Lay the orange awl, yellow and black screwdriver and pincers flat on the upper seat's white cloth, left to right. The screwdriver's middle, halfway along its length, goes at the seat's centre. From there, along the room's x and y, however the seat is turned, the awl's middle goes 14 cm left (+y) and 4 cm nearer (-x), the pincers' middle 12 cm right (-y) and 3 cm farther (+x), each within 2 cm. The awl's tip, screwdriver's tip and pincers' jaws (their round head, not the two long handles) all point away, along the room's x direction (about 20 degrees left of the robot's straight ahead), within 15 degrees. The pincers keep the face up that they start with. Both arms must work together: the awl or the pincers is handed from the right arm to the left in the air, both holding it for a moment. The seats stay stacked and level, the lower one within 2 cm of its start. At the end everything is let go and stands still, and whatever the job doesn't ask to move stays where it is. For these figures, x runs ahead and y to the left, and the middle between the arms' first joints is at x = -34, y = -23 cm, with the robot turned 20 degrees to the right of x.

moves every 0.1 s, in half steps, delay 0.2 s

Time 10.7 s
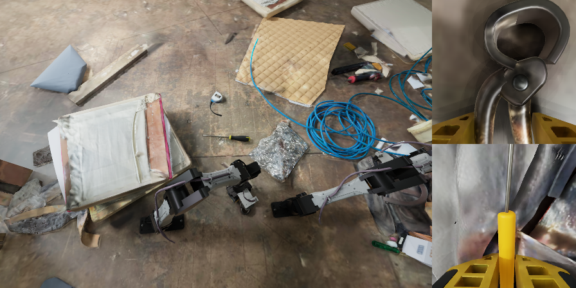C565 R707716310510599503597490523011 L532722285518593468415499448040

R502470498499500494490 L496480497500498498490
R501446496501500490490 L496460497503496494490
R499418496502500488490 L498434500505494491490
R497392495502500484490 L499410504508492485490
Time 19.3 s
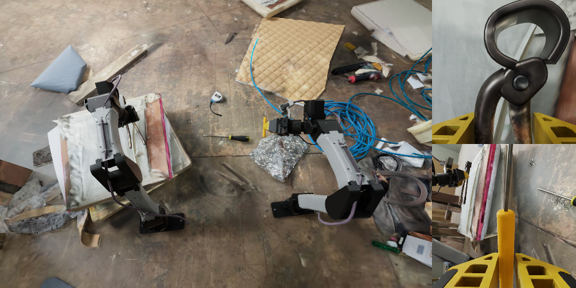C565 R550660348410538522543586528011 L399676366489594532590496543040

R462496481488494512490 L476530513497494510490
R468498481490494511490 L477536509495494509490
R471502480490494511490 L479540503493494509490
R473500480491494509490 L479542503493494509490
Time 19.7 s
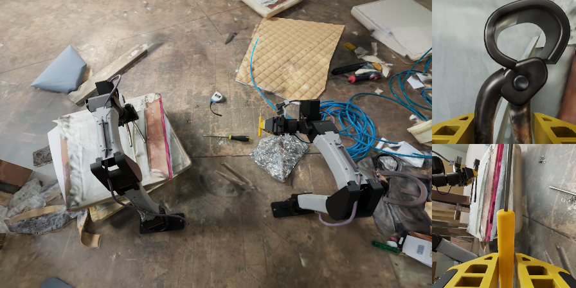C565 R546659348409535520539588525011 L398677368488593534590496543040

R473500480491494509490 L480540501493494509490
R474500482493494509490 L480538501493494507490
R480502481493494507490 L480532501493494507490
R485504480493494505490 L480526499493494509490
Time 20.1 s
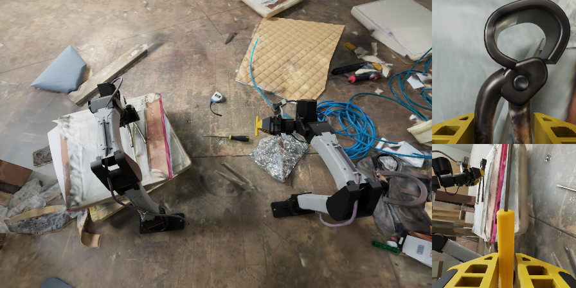C565 R543658348407532519536590525011 L398680369488593534590496543040

R489504480495494503490 L480524499493494509490
R490504482497494504490 L482522499495494509490
R490504482497494504490 L482520499495494509490
R490506482497494504490 L482520497493494509490
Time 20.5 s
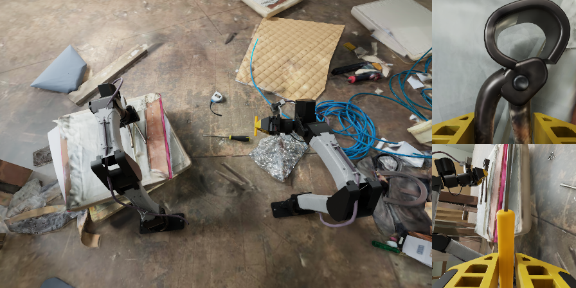C565 R542658348407532519536591523011 L398681369488593534590496543040

R492502485 L484516496493494507490
R495498489 L490512499495496505490
R499494494 L494504499
R499494496
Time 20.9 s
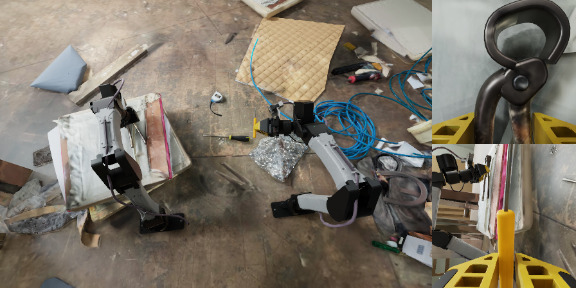C565 R541659346406531516534591522011 L396683369485594531589500545040

hold
hold
hold
hold
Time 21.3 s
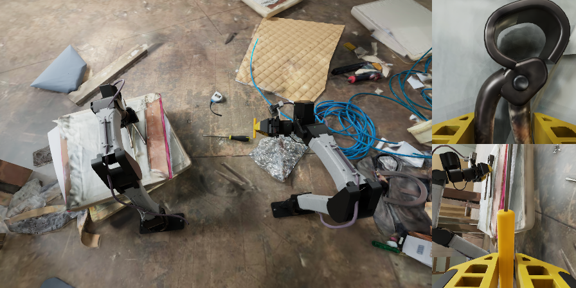C565 R541658346406530516533592523011 L395683368483594530589501546040

R472498498497496504490 L498500500500494500490
R442496496493492509490 L494500497500486500490
R422496493486492512490 L494500497500486500490
R420506495476494511490 L494498497500488500490
R419514499468496510490 L498500498500492500519
R419522505467496507490 L500500498500496500519
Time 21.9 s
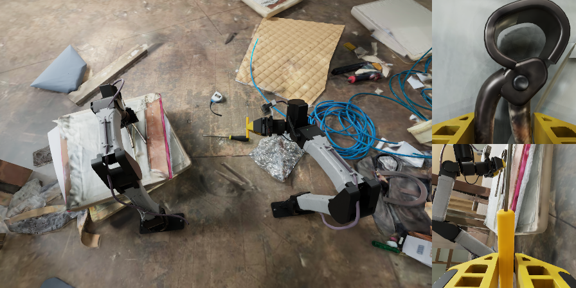C565 R529654343403521509523592531011 L394683368481594530586501551040

R420522509467498507490 L501476494506498501517
R420522509467498505490 L506454489510500503500
R418520511469500506490 L506428483515500506500
R415518512471500506490 L509402479521500507500
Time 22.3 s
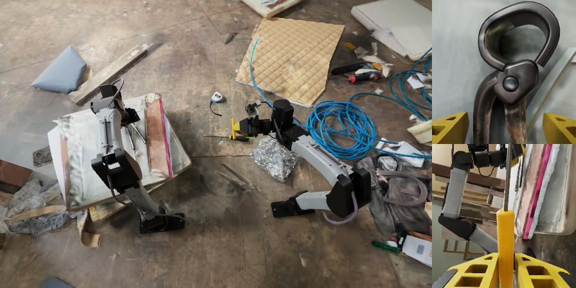C565 R515653341401514499513596524011 L394683368481593530585501553058

R415512514473500506490 L518396470526500504500
R415506518475500507490 L527404465524502499500
R412496520479500509490 L547430456522504485500
R410488522480500511490 L562452450520506473500
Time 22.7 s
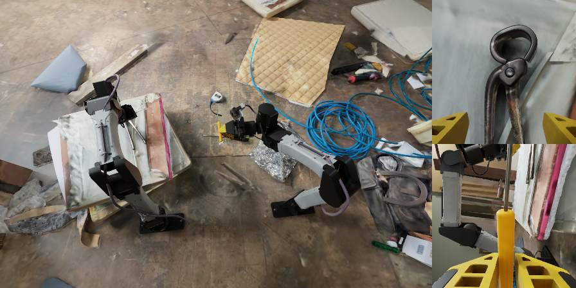C565 R501655339401508491506599515011 L395668365476588541585498553058

R408488519480500511490 L574470448519510462500
R408490521480500511490 L580474449520510458500
R408492521480500511490 L584476449520510456500
R406492523480500511490 L586474450523512455500
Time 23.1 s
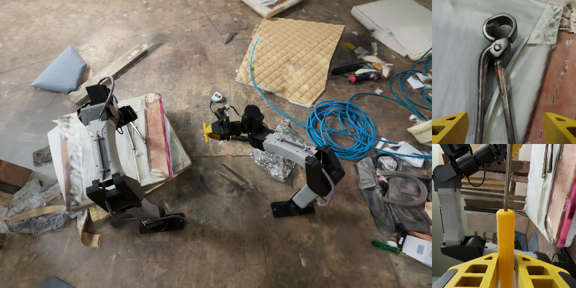C565 R488653337401500484498600510011 L402662358486586549585485551058

R406492521480500511490 L586472450523512455478
R406492521480500511490 L586472450521512452478
R436496523485504508490 L588474450521512452489
R464498527488506502490 L588474450521512452500
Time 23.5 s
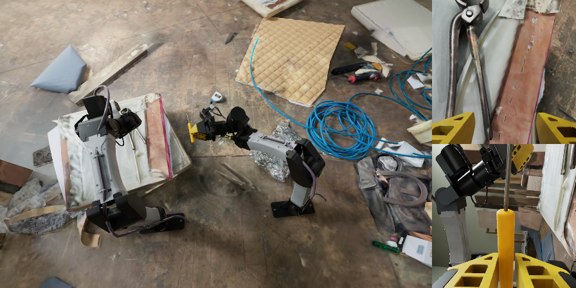C565 R472652336403490477490599502011 L415658349506581559580461545037

R484498530492510501490 L590474448521514452500
R488494531498510502490 L590472448521514452500
R488498531498510502490 L588472446519514452500
R488498531500510502490 L588474446519514452500
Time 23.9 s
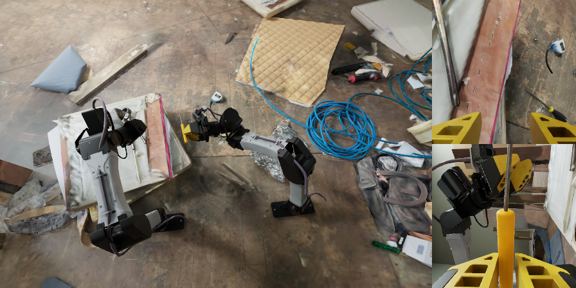C565 R469652335404489476489599497011 L426655341523571567572441537037

R490502525498510502490 L586474446519514452500
R495506520498508500490 L588474446517514450500
R498504512 L566482461510512461500
R499500506 L562484462507512463500
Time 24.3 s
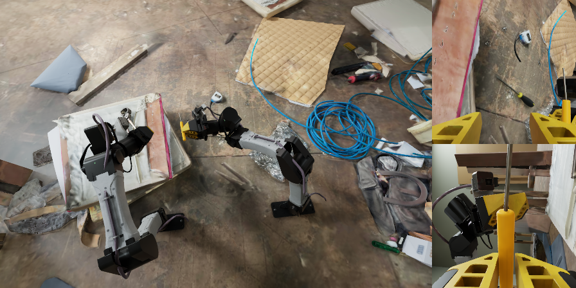C565 R467651338403488479488599497011 L436651334536558573562427528037

L559490466507512467500
L560492462507514467500
L549492471504512474500
L546494474501514476500
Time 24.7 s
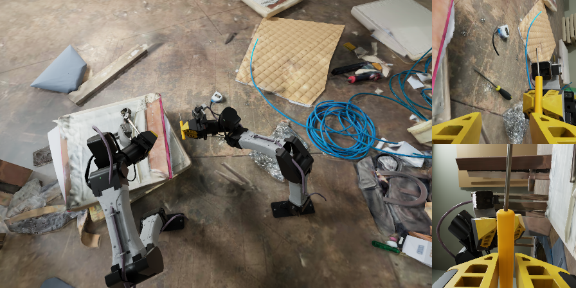C565 R467651339403488481488599497011 L443648328545545577549416521037

L544498478501512480500
L542498478503512480500
L538498477503512482500
L535500479500512484500
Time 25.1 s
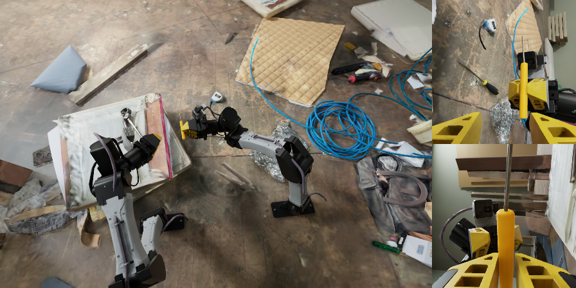C565 R467651339403488481488599497011 L447647326550540577544412518037

L533502480498512484500
L533502482500512486500
L533502482500512486500
L529504484500510488500
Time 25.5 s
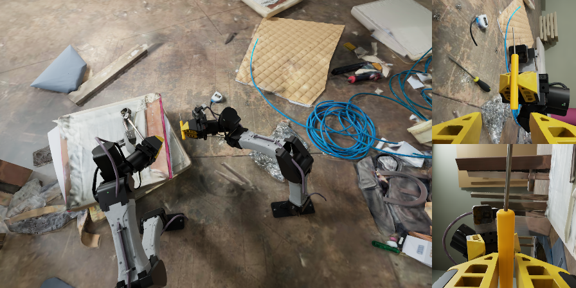C565 R467651339403488481488599497011 L450645324553535578539409515037

L522506487497510492500
L518506490497510493500
L517506492499510494500
L518506490499510496500
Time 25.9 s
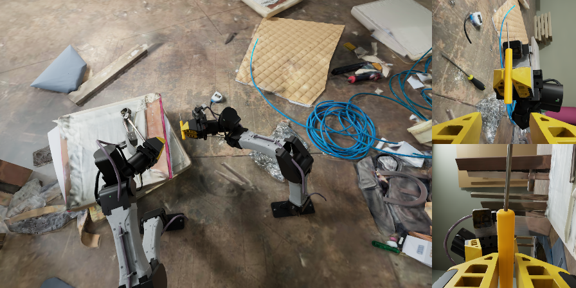C565 R467651339403488481488599497011 L452644323554532578536408513037

L516506490499510496500
L513504492499508496500
L511506493498506498500
L507504497
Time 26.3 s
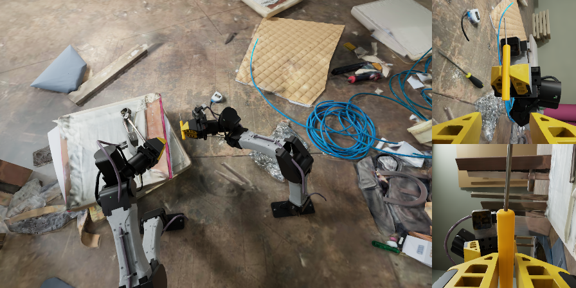C565 R467651339403488481488599497011 L453644322556531577535407512037

hold
hold
hold
hold
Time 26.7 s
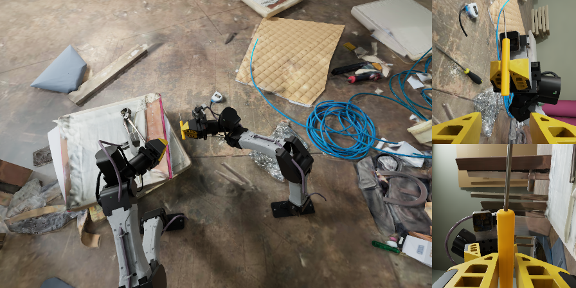C565 R467651339403488481488599497011 L454645321558531575534407512037

L512508516502510502500
L526516530503522505500
L537522542501528504500
L541526542498528502500
L529514526500518502500
L525510520502514500500
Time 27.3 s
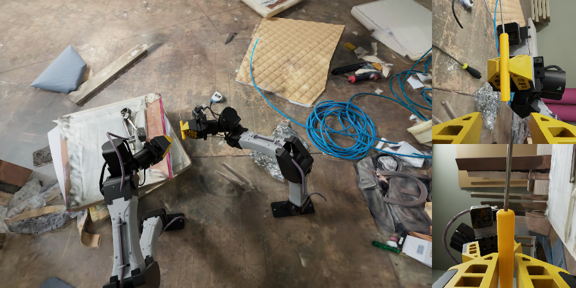C565 R467651339403488481488599497011 L459649327567533566537407508037

L528500518504512499500
L529506520500514498500
L518510517496508497500
L514506514498506498500
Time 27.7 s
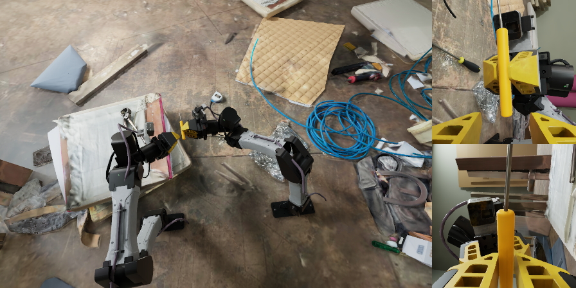C565 R467651339403488481488599497011 L464651331573533560537407505037

L514500512500504498500
L514504512498506498500
L514506512496504497500
L512504514498504498500
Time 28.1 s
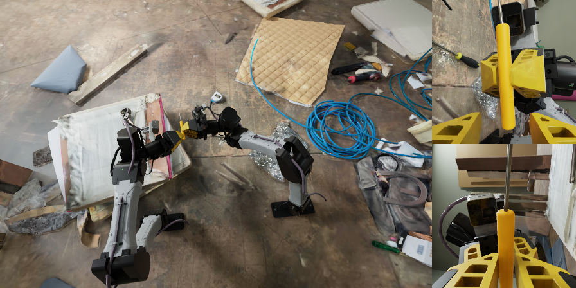C565 R467651339403488481488599497011 L467652332575533557537407505037

L514500512499504496500
L510502512
L507500509
L503502507
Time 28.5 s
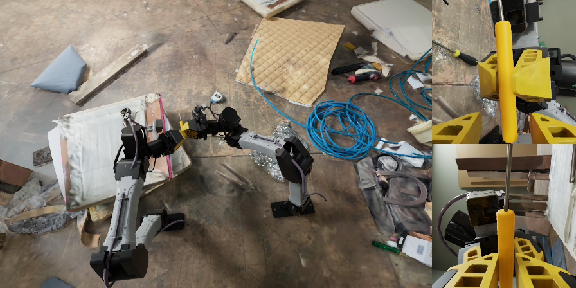C565 R467651339403488481488599497011 L469653334577532555536407504037

L499502506
L499502504
L499502504
L499502504
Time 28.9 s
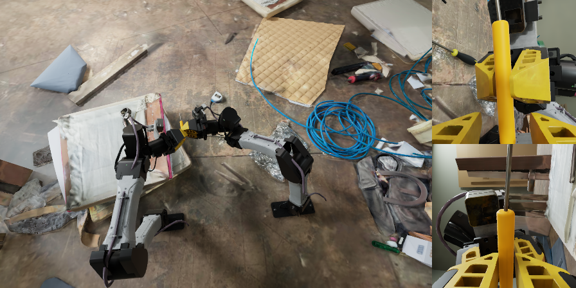C565 R467651339403488481488599497011 L470653334578532554536407504037

L499500504
hold
hold
hold
hold
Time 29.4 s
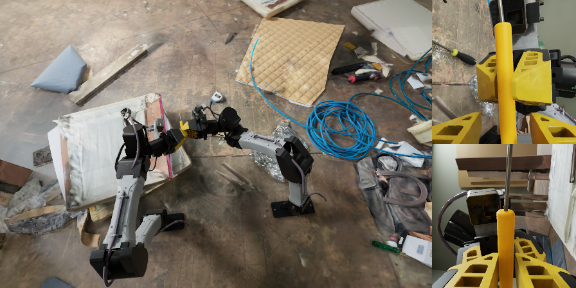C565 R467651339403488481488599497011 L470653334578532554535407505037

L500500502502502502463
L500500502500502502463
L500498500502502500487
R502496500 L498498500502500502490
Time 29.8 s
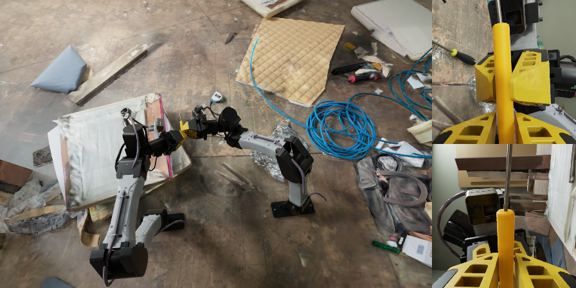C565 R467652339403488481489599498011 L470653334578532554535406506011

R502494498 L498496500502500502490
R502494498 L498496500502500502490
R500494498 L498496500
R502494498
R502494498 L500496500
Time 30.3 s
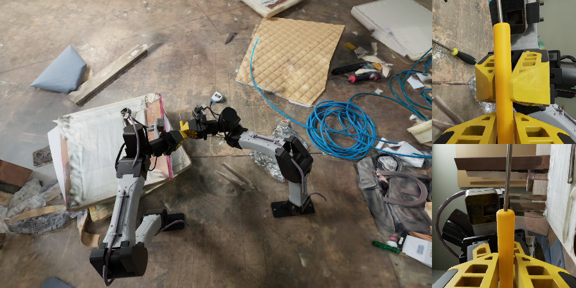C565 R467652339403488480489599498011 L470653334578532554535406506011

R502496500
R502496498498500500523
R500496498498500500523
R502496500500500500516 L500496502
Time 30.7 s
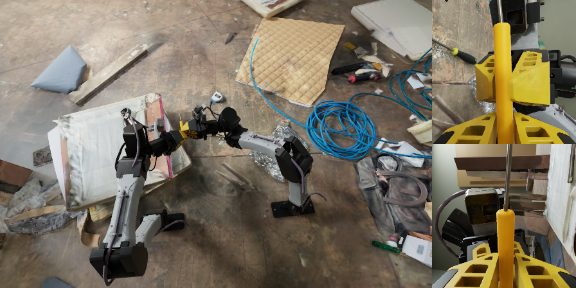C565 R467652339403488480489599497015 L470653334578533554535407506011

R502496500 L500496502
R500496498 L500496502
R502496500 L500496502
R530500504506490499500 L500496502
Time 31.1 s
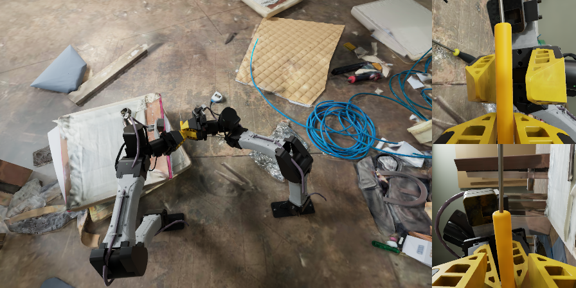C565 R467652339403488480489599495032 L470653334578533554537407504011

R559504510507482495500 L500496502
R585508516509476491500 L473490488502492502490
R597510516512472490500 L449484475503486505490
R589518515522476487500 L427486472506484515490
R578528519532480486500 L419484476511488522490
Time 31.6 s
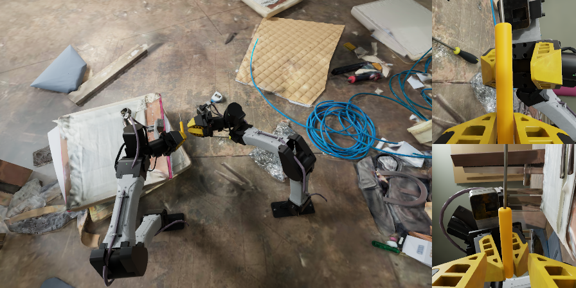C565 R477653344404493474494600496032 L467654333575535555536407510011

R557526526550490491514 L420492483512494528490
R541512536569496500514 L419500485514498532490
R529504540583500502507 L419506487511500534490
R524510546587502500500 L417506486511500536490
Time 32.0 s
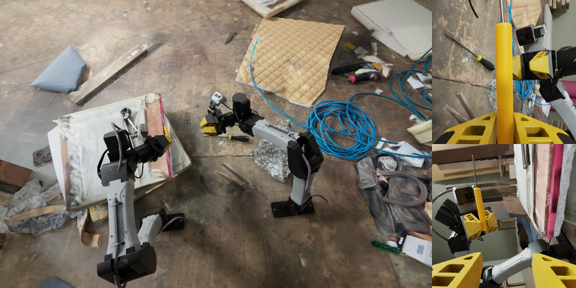C565 R487663348406511468512599498045 L452654328565545561544412518011

R523524552584504494500 L417506488511502538490
R524540556579504487500 L415510488509502540490
R526550556573502482500 L411514485506500541490
R527562554570500478500 L411518483502500541490
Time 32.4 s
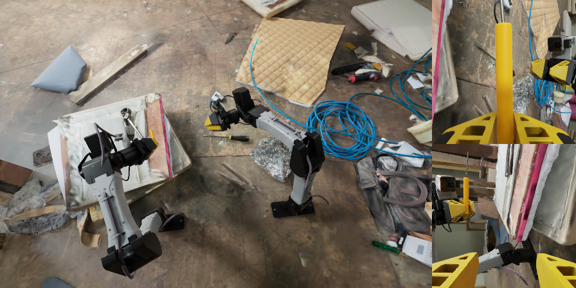C565 R492665352407524473518595525045 L441655326557554562554418521011

R531572553562498472500 L412518481500500540490
R533576549559498468500 L412520479496500540490
R538574548555496465500 L410522477495500538490
R540572544554492463500 L411524475491500537490
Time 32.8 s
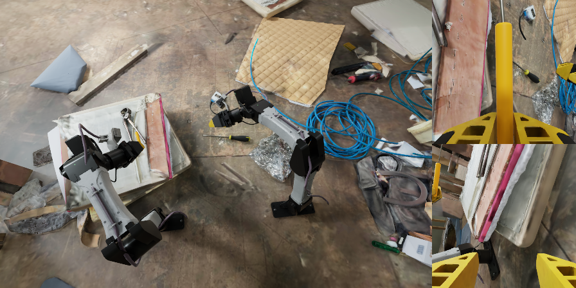C565 R497671356411542483529581552045 L427657323545564563567429524011

R543570540550490463500 L411524475489502535490
R545570539548488460500 L411524473487502535490
R550570535544484460500 L411524471485500532490
R550566533542482458500 L414524468486500530490
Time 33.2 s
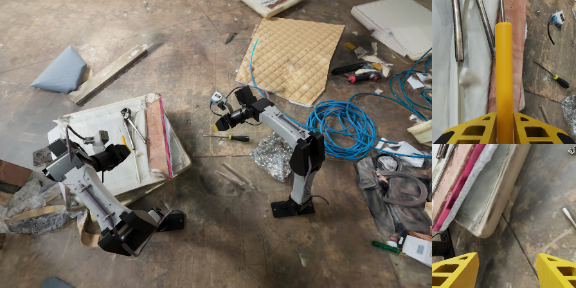C565 R503680360421561492539560570045 L412659320531573560577443529011

R552564534540480457500 L414524468484500528490
R552562532538478457500 L416524466482500528490
R555562528534476456500 L416524466480502525490
R555560524532474456500 L414524464480502525490
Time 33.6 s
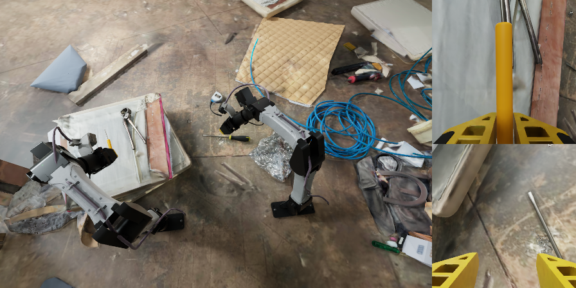C565 R511688362437578500542533585045 L397662316517582555585460535011

R555558522531472454500 L415524462481502524490
R556556518527470453500 L415526462481500524490
R557556514523468453500 L415524462481502522490
R557554514521466452500 L413522461481502522490
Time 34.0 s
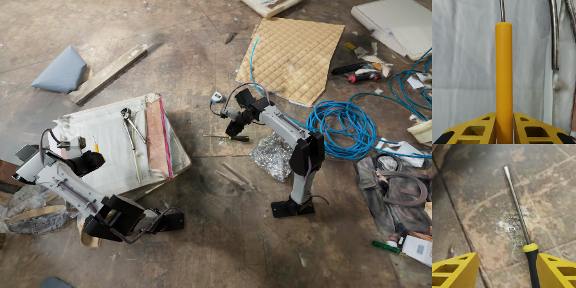C565 R520693364455589507535511593045 L383665312506588547589474538011

R555550514519462454500 L413522459481502522490
R555546514517462454500 L413522457481502520490
R539538512511472465500 L415528460481502518490
R521530511507482479500 L416534462481502518490
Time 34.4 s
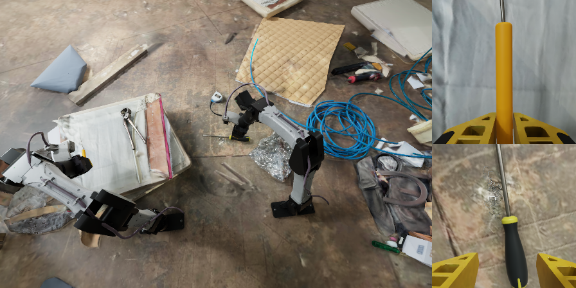C565 R529697365473596510520495598045 L370668307496592539591487540011

R509524507502490488500 L446530470486502510490
R504522503499494492500 L460538480489502507490
R502522502497496493500 L467542489491502505490
R500522500497498495500 L471550492492500501490
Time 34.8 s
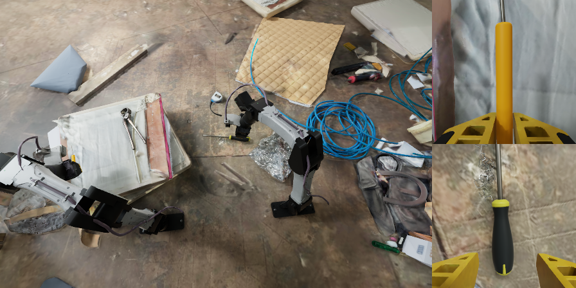C565 R532698367479597513512490599045 L359672304488594533592497540011

R498518500 L487562490491500495490
R498510500 L497564492493500491490
R498504500 L503556492493500491490
L507550495495500491490
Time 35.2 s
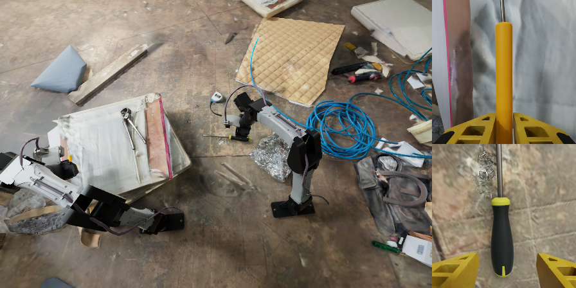C565 R532701367481598511512491599045 L354676304484593532592502540011

L507548497495500491490
L509546495495500489490
L507546495495500489490
L508548497495500489490
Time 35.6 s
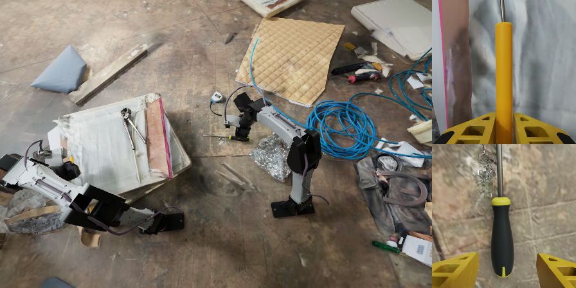C565 R532701367481598511512491599045 L353679305483593532592503540011

L510542497495500489490
L513536496495500489490
L511532495497500492490
L511530495497500492490
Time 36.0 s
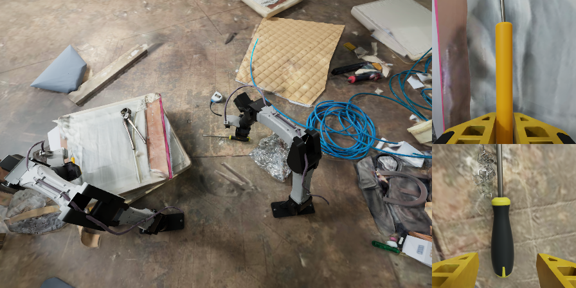C565 R532701367481598511511491599045 L353681305484594532592502540011

L513530496495500491490
L511522495497500492490
L507514497
L504508499
